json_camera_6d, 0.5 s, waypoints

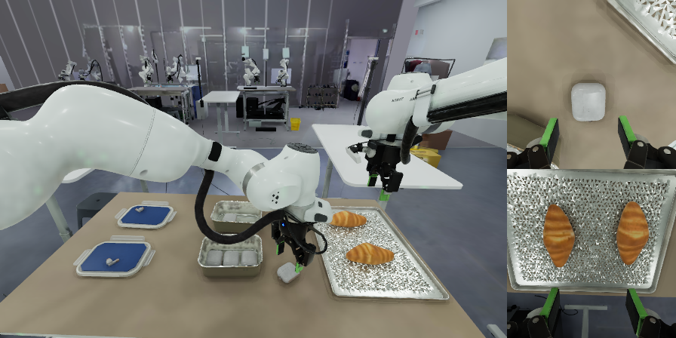R 389 72 700, -1 90 44, 2 -44 90, 76. L 102 260 635, -1 90 44, 59 36 -72, 66. Camera 575, 1 -90 -44
{"right": {"position": [0.389, 0.072, 0.700], "rotation": [-1.000, -0.013, 0.013, 0.017, -0.437, 0.899], "gripper": 0.076}, "left": {"position": [0.102, 0.260, 0.635], "rotation": [0.804, -0.251, 0.539, 0.595, 0.357, -0.720], "gripper": 0.066}}

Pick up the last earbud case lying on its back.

{"right": {"position": [0.389, 0.072, 0.700], "rotation": [-1.000, -0.014, 0.011, 0.015, -0.435, 0.900], "gripper": 0.076}, "left": {"position": [0.103, 0.302, 0.657], "rotation": [0.817, -0.252, 0.518, 0.576, 0.359, -0.734], "gripper": 0.066}}
